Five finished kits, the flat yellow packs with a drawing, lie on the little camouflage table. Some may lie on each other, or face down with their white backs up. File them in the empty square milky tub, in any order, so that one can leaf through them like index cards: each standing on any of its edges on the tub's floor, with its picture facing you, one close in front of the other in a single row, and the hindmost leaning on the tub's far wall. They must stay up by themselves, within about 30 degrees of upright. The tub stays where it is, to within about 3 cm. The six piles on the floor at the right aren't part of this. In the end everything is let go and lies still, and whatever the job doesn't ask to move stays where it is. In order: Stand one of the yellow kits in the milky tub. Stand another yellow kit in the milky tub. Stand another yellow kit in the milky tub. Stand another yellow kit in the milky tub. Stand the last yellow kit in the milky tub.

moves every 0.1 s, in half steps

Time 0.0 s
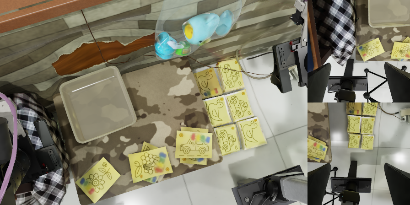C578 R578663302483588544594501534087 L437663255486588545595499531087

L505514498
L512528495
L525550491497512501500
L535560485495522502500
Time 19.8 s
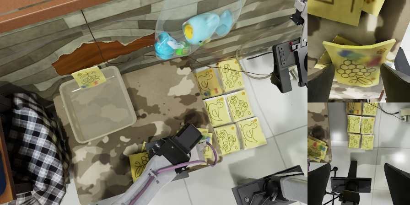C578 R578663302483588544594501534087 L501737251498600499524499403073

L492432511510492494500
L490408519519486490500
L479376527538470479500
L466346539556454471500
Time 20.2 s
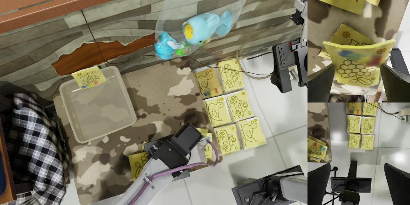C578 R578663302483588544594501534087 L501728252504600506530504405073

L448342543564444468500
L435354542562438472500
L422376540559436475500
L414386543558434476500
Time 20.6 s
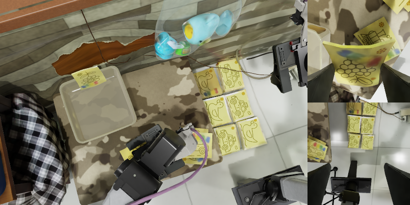C578 R578663302483588544594501534087 L496708260516590541558525422073

L404392549559432475500
L399396553559432475500
L389414559559432475500
L384430561557434474500
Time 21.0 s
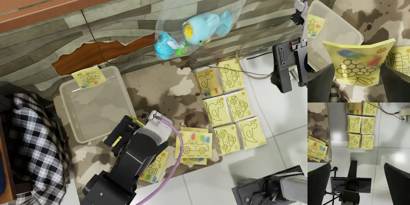C578 R578663302483588544594501534087 L486694272513568572583531455073

L381458562553434476500
L382478560552436475500
L391504556548438478500
L395520548543440478500
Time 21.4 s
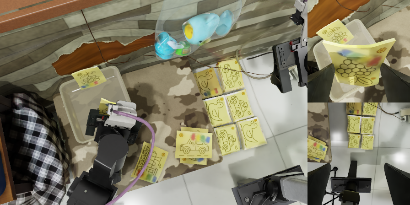C578 R578663302483588544594501534087 L473692286499539592597523491073

L406538545541442479500
L412558542535442480500
L418572540531444480500
L418576543528446481500
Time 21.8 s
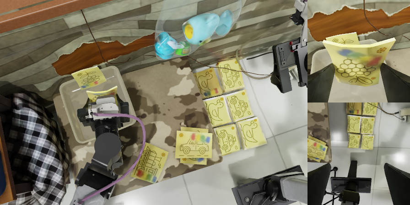C578 R578663302483588544594501534087 L465700298480516597598507519073

L426570538517458489500
L434562531506470494500
L448534522504480497500
L460508524505486498500
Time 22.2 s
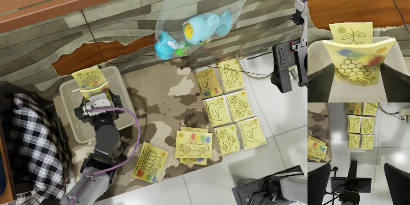C578 R578663302483588544594501534087 L458714302469515594595504531073

L472484519508490498500
L479472514508492498500
L482466509508494498500
L484466509507494499500
L485466508507494499500
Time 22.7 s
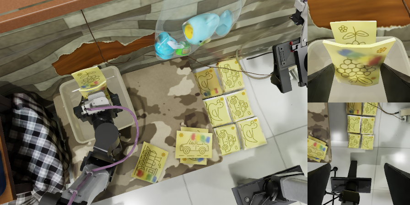C578 R578663302483588544594501534087 L456716304467515593595503532073

L485466508507494499500
L486470506507494499500
L489474503505496498500
L493476501
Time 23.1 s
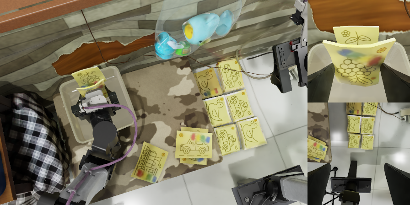C578 R578663302483588544594501534087 L455715305466514593594502534073

L496478500
L498484499
L498496499
hold
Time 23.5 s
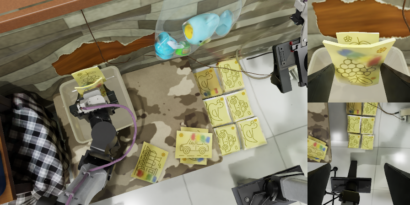C578 R578663302483588544594501534087 L455712305465512593594501535073

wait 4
L493508517
L488516532
L485524546
L489546546495502502500
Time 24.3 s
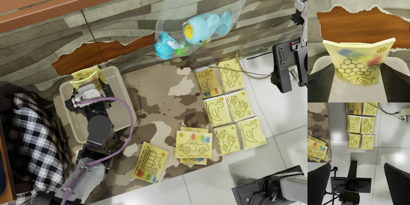C578 R578663302483588544594501534087 L451710309462510592593499538073

L495552538494506503500
L501546532495506502500
L504536522495508502500
L507530517496508503500
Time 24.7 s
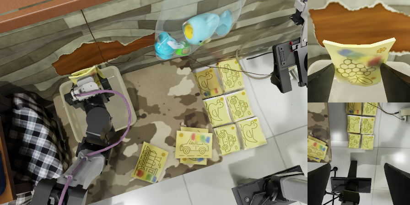C578 R578663302483588544594501534087 L449714314462511592592500539073

L510528512496508503500
L510530507495506502500
L511528506495506502500
L509526505496506503500
L509526505496506503500
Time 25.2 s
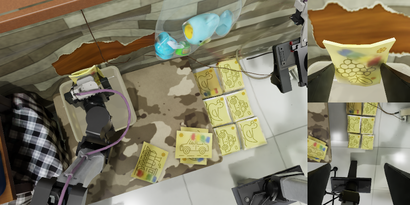C578 R578663302483588544594501534087 L449714315462511592592499538073

L509528505495506502500
L508524502494506503500
L505512503
L504504502
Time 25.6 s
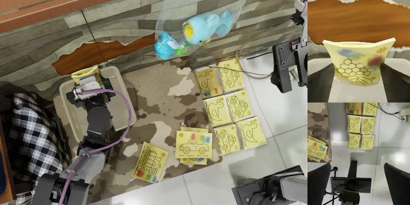C578 R578663302483588544594501534087 L450717315464513592593501536073

hold
hold
hold
hold
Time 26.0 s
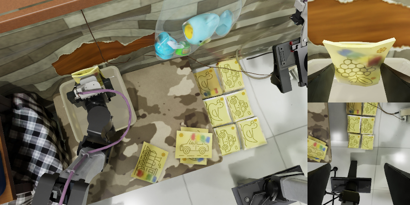C578 R578663302483588544594501534087 L450718315465513593594502535073

L500500500500500500515
L500500500500500500515
R489510494 L500500500500500500510
R477518488
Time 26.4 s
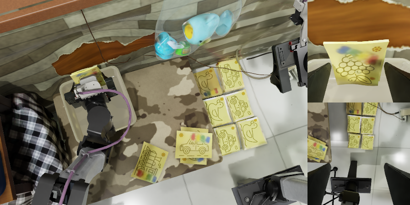C578 R578664302483589543594501534087 L450718315465513593594502535087

R457534475498504499500 L503498495
R443538463497508501500 L506496489
R422550447491522500500 L511492479
R407564437486534501500 L517488468
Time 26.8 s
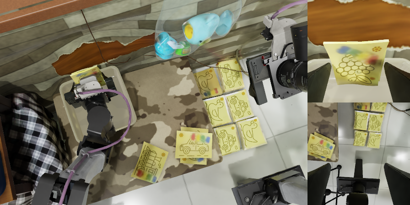C578 R565672295483591539593502536087 L450718315465513593594502535087

R397574434479546500500 L518482444
R398576437479554500500 L524468425499498497500
R395576442479560500500 L524448391498496495500
R391584445478560499500 L522438365495494493500
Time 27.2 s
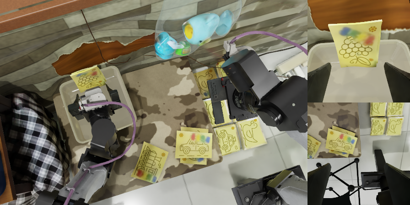C578 R547684283489595529598505520087 L455715302467518593594505533087

R390590444476560499500 L515440343494492490500
R390588444476560499500 L509442337495490488500
R388590443476560499500 L502452334493488487500
R388592443476558499500 L495460334496486486500
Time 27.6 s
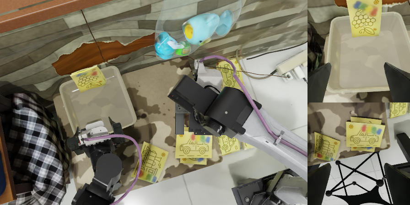C578 R528699273497598517600504497087 L458707276468528591595508531087

R388596438476556499500 L481468340499486486500
R387596436473554499500 L469480345499484484500
R389598436475550500500 L442506358499484484500
R389600441477548501500 L423524373502484483500
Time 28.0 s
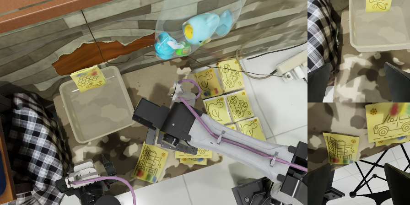C578 R511717263503600505597498475087 L453704250467535588594507533087

R409584454485536503500 L423534402505486487500
R429568467491526504500 L437536430505490491500
R455546483497516505500 L456530450503492495500
R472540489498510504500 L469530456
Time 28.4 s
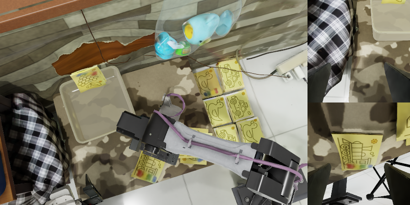C578 R501728258501600500594499465087 L444706239466535587593501536087

R489530492498508499500 L485522474
R501524489496504495500 L490518485
R504520488496504495500 L493518492
R503518490 L493518492
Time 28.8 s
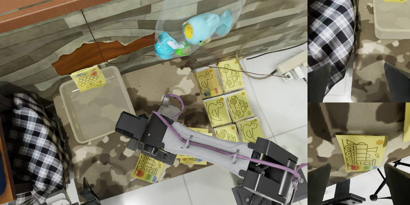C578 R499729259499600500593501463087 L443707237466535587593499536087

R505518491 L493520492
R505518491 L493520492
R505514491 L493514492
R501508494 L494506494
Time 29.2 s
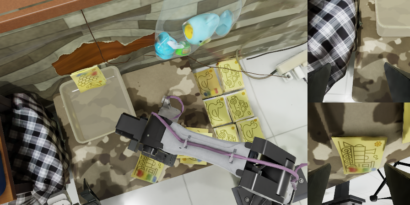C578 R500731258501600499592499462087 L443709236465535587593500537087

L495502497
hold
hold
hold
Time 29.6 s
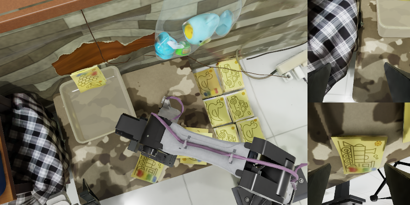C578 R500731257501600499592499461087 L442709236464535587593500538087

hold
R510514498
R519526494501496498500
R519528494
R508520498
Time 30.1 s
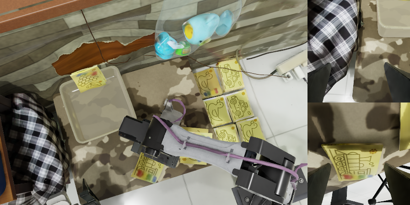C578 R502736257502600498592498462087 L442709236464535587592500538087

R496514503
R499514502
R499516502
R499514502
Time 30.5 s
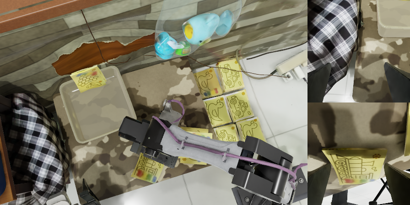C578 R501738257501600499592498462087 L442709236464535587592500538087

R501508503
R504504502
R504504502
R504504502
R504504502
R504504502
R504504502
R504504502
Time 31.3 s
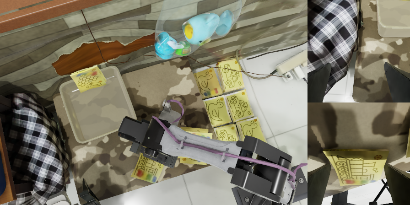C578 R501738257501600499593499462087 L442709236464535587592500538087

R504504502
R504504502
R504504502
R504502500
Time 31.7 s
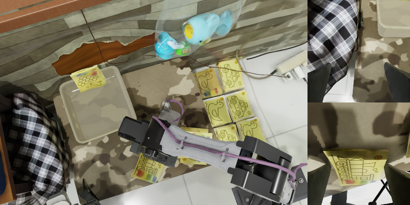C578 R501738257501600499593499463087 L442709236464535587592500538087

R504502500
R504506500
R504508502
R504508500
R504508500
R504508500
R504508500
R504508500
R504508500
R504508500
R504508500
R504508500
R504508500
R504508500
R504508500
R504508500
R503506499501502498482
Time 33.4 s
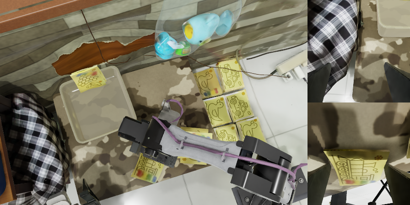C578 R500739257500600499593499463084 L442709236465535587593500538087

R503504499501502498482
R504504500499502497489
R504504500
R504496502
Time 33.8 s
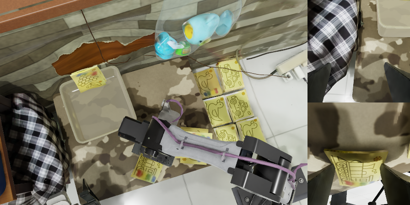C578 R500739257500600499593500464073 L442709236465535587593500538087

R504488502
R501472503503502499507
R498458504
R491428509511498501500
R477398513520494506500
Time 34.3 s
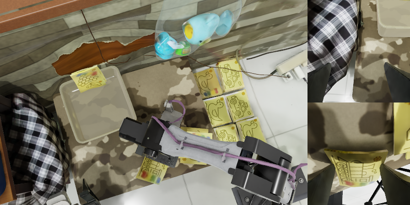C578 R504737256508600499593492464072 L442709236465535587593500538087

R451354528544484515500
R434318540566474521500
R423296552581468523500
R422284563587468524500
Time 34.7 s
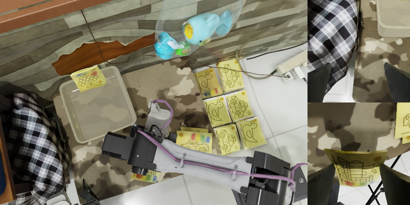C578 R497718258507596527598499478072 L442709236465535587593500538087

R419292577590468523500
R418306586592468519500
R412340598591468512500
R409374603588470504500
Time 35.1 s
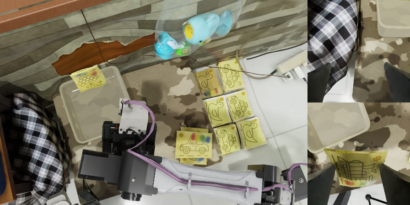C578 R481695269489576565599514500072 L442709236465535587593500538087

R416418603581474497500
R431442595573476496500
R456462579562480490500
R482486568553484481500
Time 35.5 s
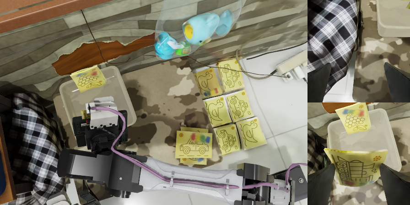C578 R464692282475547585597517519072 L442709236465535587593500538087

R492494557549486481500
R496494554543488482500
R502496556541490483500
R498496555540490485500
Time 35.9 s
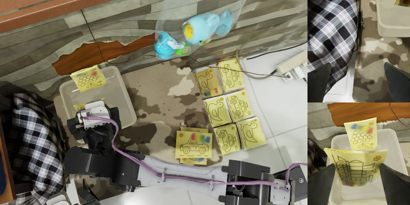C578 R458697289468527591595513529072 L442709236465535587593500538087

R494516558537490481500
R489540560535490478500
R488554557524492476500
R488550552514492478500
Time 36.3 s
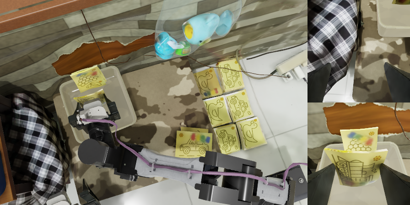C578 R456707298467514594594501533072 L442709236465535587593500538087

R485522542508492489500
R479498534504492500500
R479476523503494506500
R476464515502494508500
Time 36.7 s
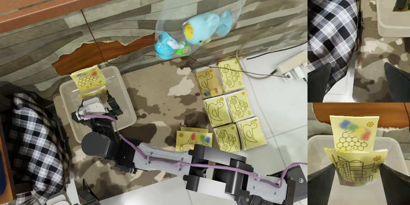C578 R457716302468515594594493533072 L442709236465535587593500538087

R476450510502494513500
R476444510503494515500
R476444510503494515500
R476446510501496514500
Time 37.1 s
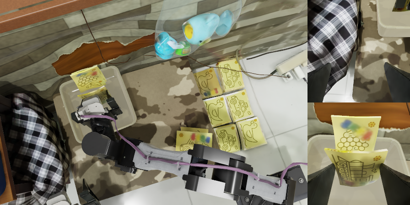C578 R456715302466514593594494535072 L442709236465535587593500538087

R479450509502496513500
R486458506502498510500
R495476502
R497478501
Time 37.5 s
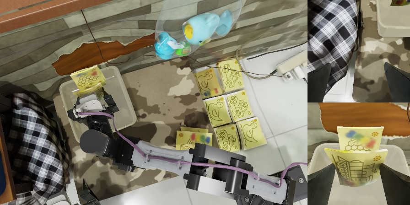C578 R454712303465513593593497536072 L442709236465535587593500538087

R500482500
R500482500
R500484500
R500484500
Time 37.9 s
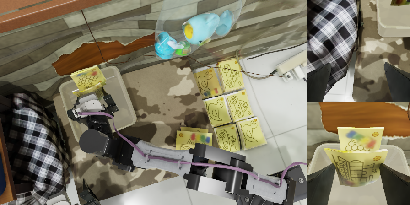C578 R454712303465513593593497536072 L442709236465535587593500538087

R500484500
R502486501
R502486501
R502492501
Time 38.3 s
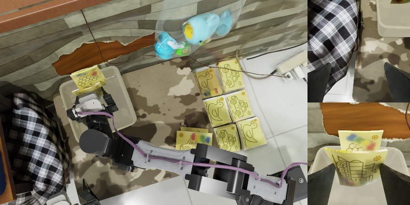C578 R454710303465512593593497536072 L442709236465535587593500538087

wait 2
R500504500
R502504501
R500504500
R500504500
R500504500
hold
R500504500
R500504500
R495510518
R489516537
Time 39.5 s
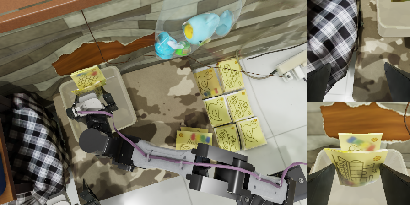C578 R454707304465511593594499535072 L442709236465535587593500538087

R484528551
R484554552
R484582539497498489500
R484590526496496486500
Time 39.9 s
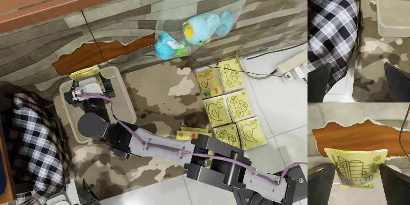C578 R452706314468508594595503532072 L442709236465535587593500538087

R486578513496494486500
R487564507497494489500
R490554502498496490500
R493554501497496489500
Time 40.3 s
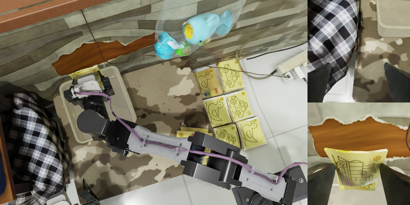C578 R451708315467509594594502533072 L442709236465535587593500538087

R495558497497496489500
R495558497497496489500
R495558497496496491500
R496558498496496491500
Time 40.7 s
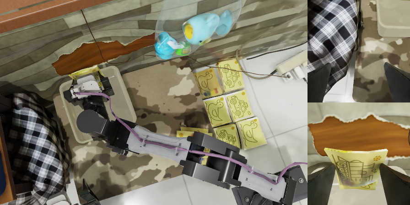C578 R451710315466510594594501534072 L442709236465535587593500538087

R496550498498498492500
R498532499
R500510500
R500496500
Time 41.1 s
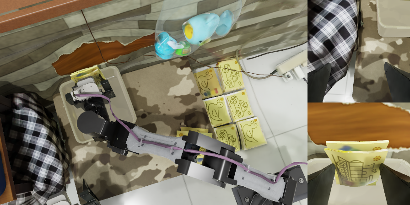C578 R451716315466513593594498535072 L442709236465535587593500538087

R500492500
R500492500
R500494500
R500494500
R500494500
R500496500
R500496500
R500496500
R500496500
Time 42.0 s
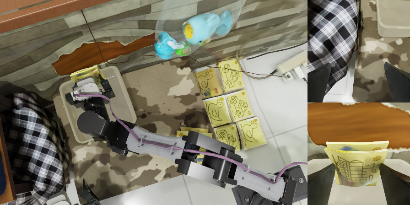C578 R451716315466512593594498535072 L442709236465535587593500538087

R498496499500500500516
R498496499500500500516
R498496499500500500510
R498496499
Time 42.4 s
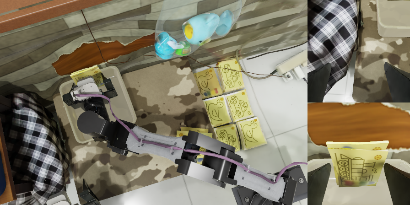C578 R451716315466512593594498535086 L442709236465535587593500538087

R498494492
R499492486
R502486479
R505482469
R520472454496496495500
R536462440492492489500
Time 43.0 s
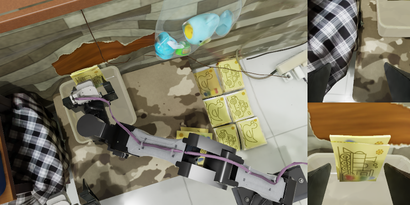C578 R451717312465514593593496536086 L442709236465535587593500538087

R565442428481482476500
R583426420469470468500
R597422416461462466500
R598428414456458468500
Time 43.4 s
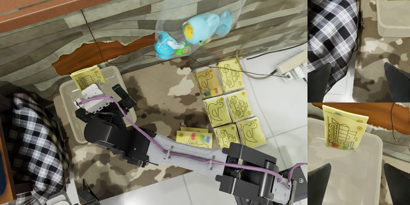C578 R467707299460540582583477552086 L442709236465535587593500538087

R601456416452456463500
R606486416450454458500
R610510420450452453500
R611520419450450449500
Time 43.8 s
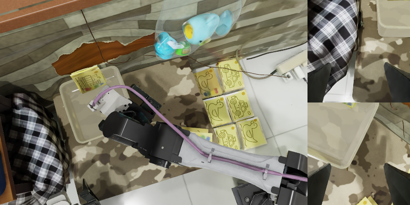C578 R484702288460568562565474571086 L442709236465535587593500538087

R611530419450448449500
R606532420451448451500
R600538426452448454500
R598548430452446454500
